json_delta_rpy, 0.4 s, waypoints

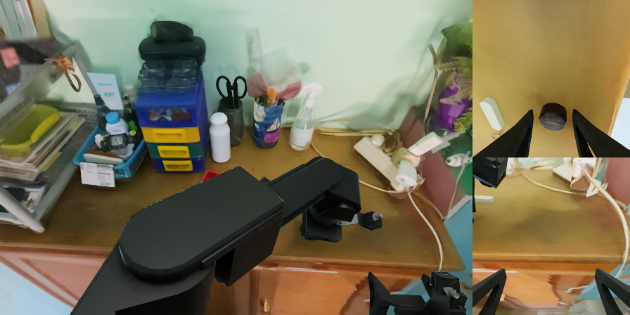R 437 -240 14, 92 -2 -39, -2 -100 0, 99. L 545 -89 17, 18 8 -98, -97 17 -16, 43. Camera 240 63 550, 69 2 -72, 2 -100 -1

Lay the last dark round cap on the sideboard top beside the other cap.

{"left": {"position": {"x": -0.1, "y": 5.0, "z": 25.0}, "rotation": {"roll": 0.0, "pitch": 0.3, "yaw": -0.1}, "grip": 0.44}}
